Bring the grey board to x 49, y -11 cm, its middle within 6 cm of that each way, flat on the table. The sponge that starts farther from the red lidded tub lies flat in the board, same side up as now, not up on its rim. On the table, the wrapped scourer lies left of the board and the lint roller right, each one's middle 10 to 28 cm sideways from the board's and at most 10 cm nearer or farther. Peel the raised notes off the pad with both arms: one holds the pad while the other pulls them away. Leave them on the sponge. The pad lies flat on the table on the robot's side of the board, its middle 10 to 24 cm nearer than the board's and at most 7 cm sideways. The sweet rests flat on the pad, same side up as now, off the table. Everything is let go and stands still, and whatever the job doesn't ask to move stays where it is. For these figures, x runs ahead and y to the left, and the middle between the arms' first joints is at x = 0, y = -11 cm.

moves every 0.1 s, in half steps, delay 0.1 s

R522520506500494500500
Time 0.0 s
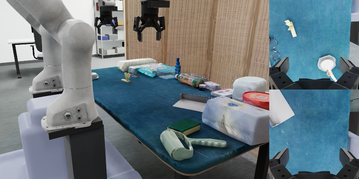C517 R514524504500600500413500451085e413438447 L453524614499600500412499453085e350438557

R544538512500490500500
R575568518500484500491
R591578523500480500491
R598584527500478500488
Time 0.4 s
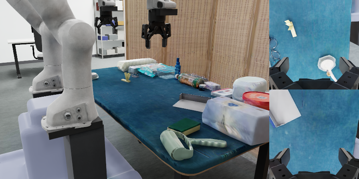C517 R524534507500600501418500443079e424434453 L453524614499600500412499453085e350438557

R598584527500478500494
R599584528500478500490
R599584528500478500494
R599584528500478500490
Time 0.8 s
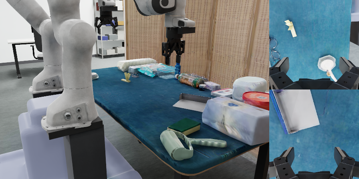C517 R545552512500600500428500430065e451432467 L453524614499600500412499453085e350438557

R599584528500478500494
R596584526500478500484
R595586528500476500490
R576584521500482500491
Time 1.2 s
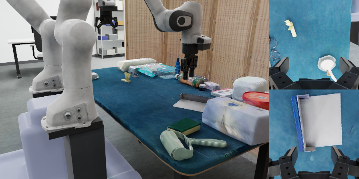C517 R565571517500600499441500419053e475440481 L453524614499600500412499453085e350438557

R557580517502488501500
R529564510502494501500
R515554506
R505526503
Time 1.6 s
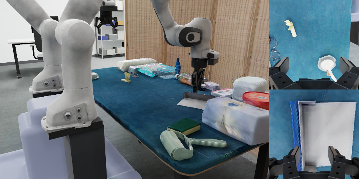C517 R575587520500600500447499415048e489450488 L453524614499600500412499453085e350438557

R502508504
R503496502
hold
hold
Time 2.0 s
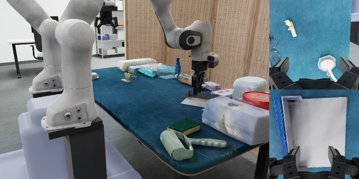C517 R575589520500600500447500415048e491452489 L453524614499600500412499453085e350438557

hold
R520500521500498500500
R543498541500496500500
R554498550500494500500
R549502543499494502500
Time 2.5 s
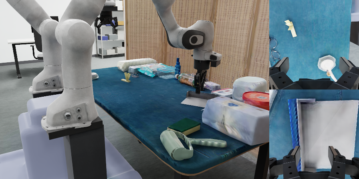C517 R580589526500600500449500414048e494455490 L453524614499600500412499453085e350438557

R528518523
R513534510
R502538501
R502528501
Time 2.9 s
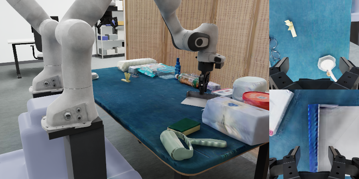C517 R585593530499600500451499413048e498461493 L453524614499600500412499453085e350438557

R503510502501500498460
R502500501501500498460
R500500500500500500460
R498500499500500500465
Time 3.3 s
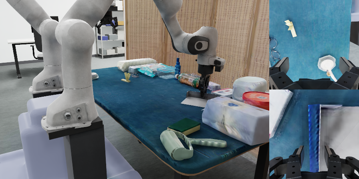C517 R586596530500600500451500413030e500462494 L453524614499600500412499453085e350438557

R500500500500500500475
R500500500500500500484
R500500500500500500484
R500500500500500500484
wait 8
R500472500
R500444500
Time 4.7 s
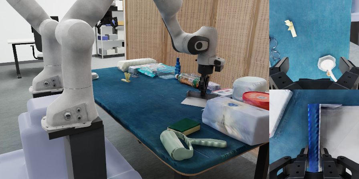C517 R586595530499600500451500413015e499461493 L453524614499600500412499453085e350438557

R491416504
R483410509
R463440527497508501490
R446466545498516499490
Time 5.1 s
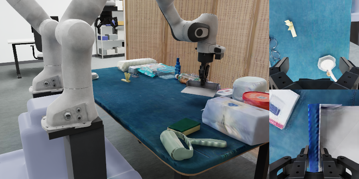C517 R584579532499600501450500413015e493454491 L453524614499600500412499453085e350438557

R423492564498520499490
R413496574498522499490
R409496576498522499490
R409496576498522499490
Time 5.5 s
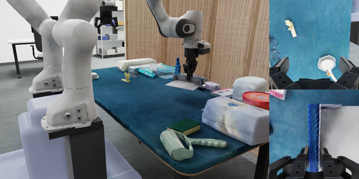C517 R568577546499600500438500422015e485449494 L453524614499600500412499453085e350438557

R408498574498522499490
R409498576498522499490
R410498579499524497490
R411498577499524497490
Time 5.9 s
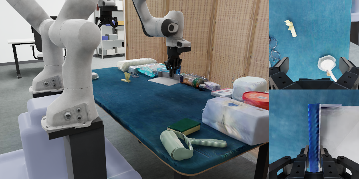C517 R548577564499600500425499433015e477447499 L453524614499600500412499453085e350438557

R413498574498522499490
R415496573498520499490
R433506558498518499490
R450516545498518499490
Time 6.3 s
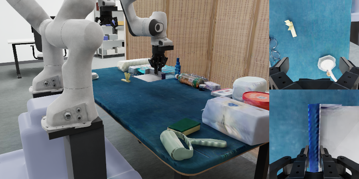C517 R529577580500600500416500446015e471447504 L453524614499600500412499453085e350438557

R476540525500510500490
R486552520
R495560509
R499558506
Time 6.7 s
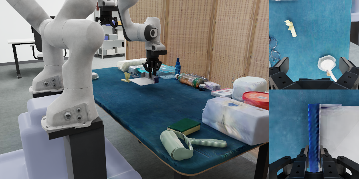C517 R523586585500600499413499451015e471451509 L453524614499600500412499453085e350438557

R502542504
R502528504
R501512503
R501506503
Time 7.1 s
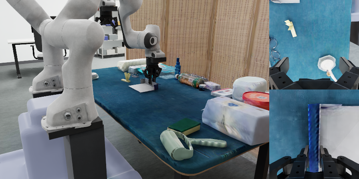C517 R523595585500600499413500451015e473455513 L453524614499600500412499453085e350438557

hold
hold
hold
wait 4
R500500500500500500532
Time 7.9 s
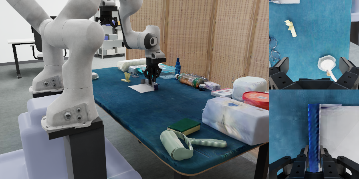C517 R523595585500600500413500451015e473456514 L453524614499600500412499453085e350438557

R500500500500500500532
R500500500500500500532
R498500499500500500523
R498500499500500500514
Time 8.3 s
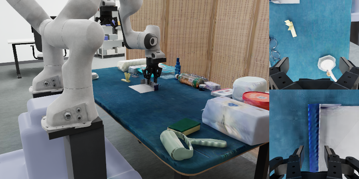C517 R523595585500600500413500451039e473455514 L453524614499600500412499453085e350438557

hold
hold
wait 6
R500472500
R500444500
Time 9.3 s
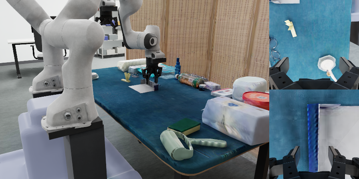C517 R523595585500600500413500451048e473454513 L453524614499600500412499453085e350438557

R501420482497502501500
R504422465497504501500
R509454433498516499500
R511478409500526500500
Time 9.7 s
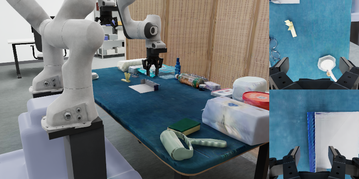C517 R523580581500600499411499455048e469447505 L453524614499600500412499453085e350438557

R512498384500530500506
R515500379501532498506
R515500376501532498508
R515500376500530500500
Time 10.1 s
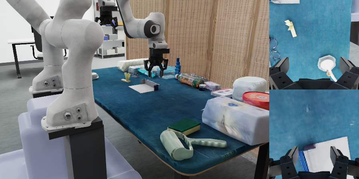C517 R526578557500600499403499477055e466440493 L453524614499600500412499453085e350438557

R515500376500530500506
R516500377500532500500
R513500378501532498506
R517500376498530499500
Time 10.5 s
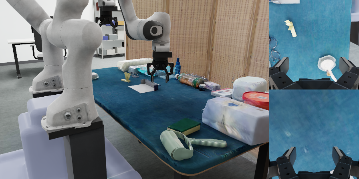C517 R529579530499600500400499501062e463435482 L453524614499600500412499453085e350438557

R517500376498530499506
R516500377498530499500
R516500377501530498505
R516500375500530500500
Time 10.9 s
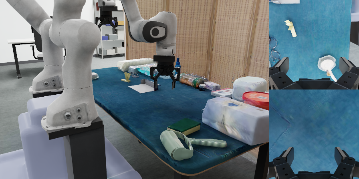C517 R533579504499600500403499525069e460433472 L453524614499600500412499453085e350438557

R517500376498530499506
R517500376498530499500
R516500377498532499512
R516500375500532500509
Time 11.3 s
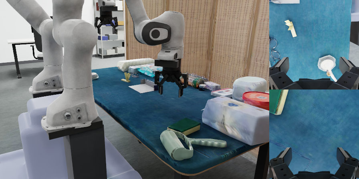C517 R536579477499600500412499548077e459433464 L453524614499600500412499453085e350438557

R518500378500530500506
R520502379500530500500
R516512401497526501500
R513522422499524502500
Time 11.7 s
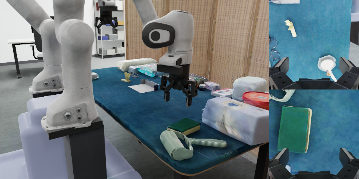C517 R539579452500600500426500567085e461433461 L453524614499600500412499453085e350438557

R510536450500514500500
R510546459
R506552478
R507550492
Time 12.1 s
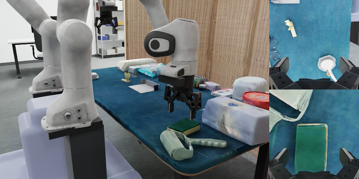C517 R540587441499600500432500573085e471436464 L453524614499600500412499453085e350438557

R507528500
R505508499
R503494499
hold
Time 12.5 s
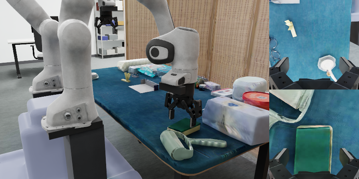C517 R541592441500600500432500573085e478439467 L453524614499600500412499453085e350438557

hold
hold
hold
hold
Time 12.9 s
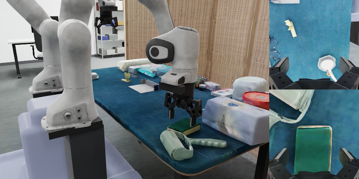C517 R541592440500600500432500573085e478439467 L453524614499600500412499453085e350438557

R510514503500502500500
R519528507
R516534505
R508528502
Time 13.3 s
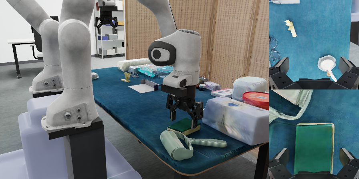C517 R543595441499600500433499574085e481441467 L453524614499600500412499453085e350438557

R500510500500500500460
R501502498500500500460
R501500498500500500460
R500502500498500499460
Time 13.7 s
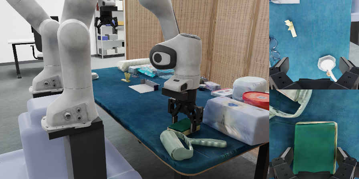C517 R543598441499600500433499574066e485443468 L453524614499600500412499453085e350438557

R500502500498500499460
R500502500500500500460
R498502499500500500460
R500500500500500500460
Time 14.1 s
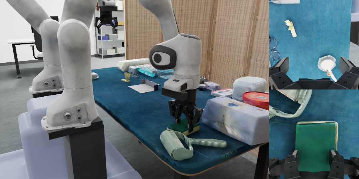C517 R543598441499600500433500574044e485443468 L453524614499600500412499453085e350438557

R500500500500500500460
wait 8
R500472500
R500444500
R495418513
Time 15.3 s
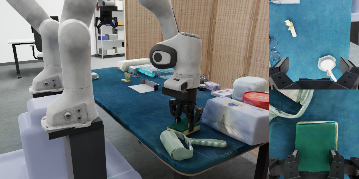C517 R543595441499600499433500574044e482441468 L453524614499600500412499453085e350438557

R489416523
R480446551500488500490
R477470575500474500490
R468494602500470500490
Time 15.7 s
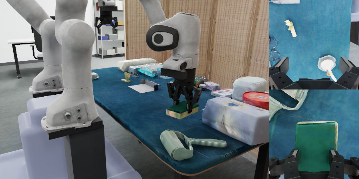C517 R541581449500600500428499569044e465434463 L453524614499600500412499453085e350438557

R468498614498470499490
R467498620498468499490
R468498618500468500490
R471498617500468500490
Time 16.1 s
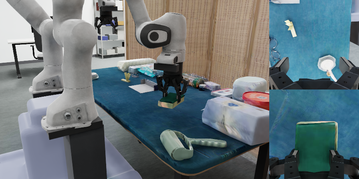C517 R535580473499600499413500549043e459433463 L453524614499600500412499453085e350438557

R468498618501470498490
R467498620501470498490
R466498617500468500490
R469498616500468500490
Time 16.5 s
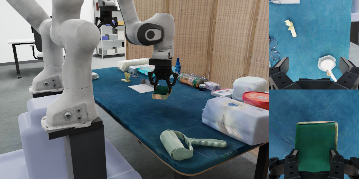C517 R528580498500600500403500526043e458432468 L453524614499600500412499453085e350438557

R471500617500468500490
R472500618502468501490
R471500617500468500490
R472498618500468500490
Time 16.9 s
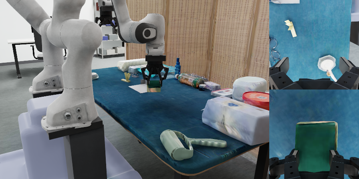C517 R521580524500600500400500501043e459433477 L453524614499600500412499453085e350438557

R470500619500468500490
R471500617499470502490
R472500618499470502490
R473498617500468500490
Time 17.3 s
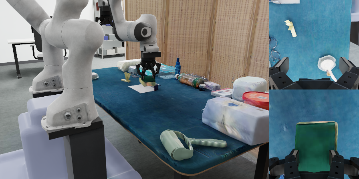C517 R514581549500600500403500476043e460436487 L453524614499600500412499453085e350438557

R474498612500468500490
R479508587500474500490
R487516569500478500490
R495530541500486500490
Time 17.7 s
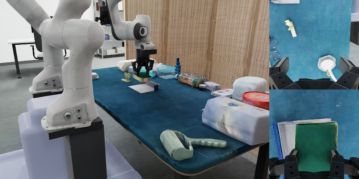C517 R508582571500600500410500455043e462441498 L453524614499600500412499453085e350438557

R497536528
R498548515
R500556507
R502546504
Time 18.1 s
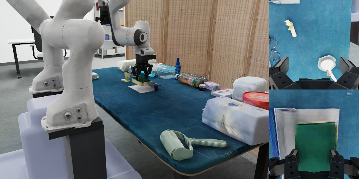C517 R507591576500600500412500452043e466446505 L453524614499600500412499453085e350438557

R502530504
R502510504
R501504503
R499502502
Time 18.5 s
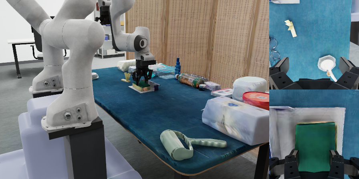C517 R507597576500600500412500452043e468449509 L453524614499600500412499453085e350438557

R499500502
R500500500
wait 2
R502500501500500500540
R502500501500500500540
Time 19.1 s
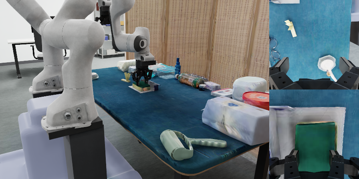C517 R507597576500600500412500452043e468450509 L453524614499600500412499453085e350438557

R502500501500500500540
R500500500500500500533
R500498500500500500524
R500498500500500500515
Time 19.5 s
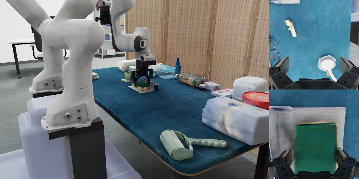C517 R507597576500600500412500452074e468450509 L453524614499600500412499453085e350438557

R500500500500500500506
hold
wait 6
R500470500
R500440500
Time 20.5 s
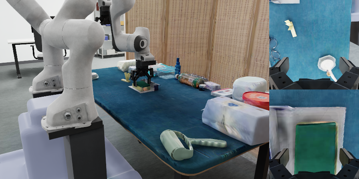C517 R507597576500600500412500452084e468449508 L453524614499600500412499453085e350438557

R503414488
R505412473
R514444441498490499500
R520468419498482499500
